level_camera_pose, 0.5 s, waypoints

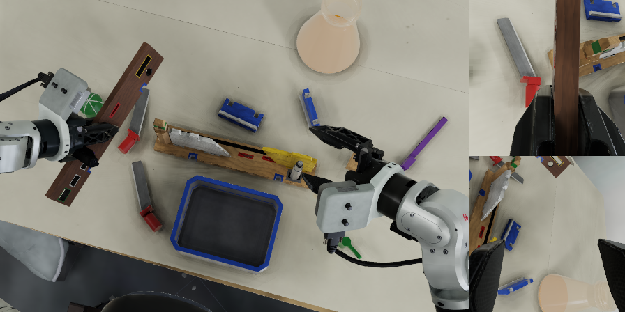R 95 688 182, -71 45 54, 8 -71 70, 61. L -179 817 257, 61 71 34, 75 -39 -53, 10. Camera 918, 0 97 25, 100 0 0
R524672295429545554508429570061 L455704314561571534575461447010

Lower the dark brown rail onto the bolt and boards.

R509671301433565536453425546060 L484688306590544500526448418000
